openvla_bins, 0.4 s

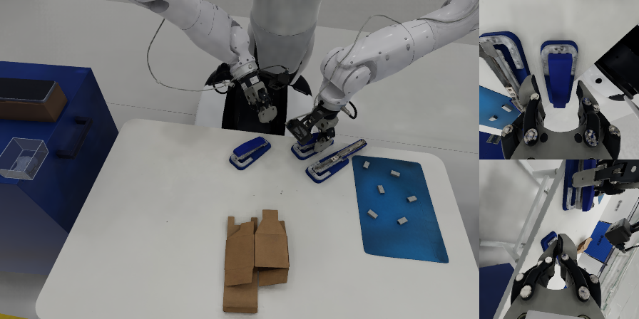R 87 -121 917, 45 88 14, 38 -5 -92, 0. L 222 -57 914, -14 63 76, -51 -71 49, 63. Camera 729, 3 -59 -81

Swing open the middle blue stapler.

128 128 128 128 128 128 0 133 130 136 133 134 123 137
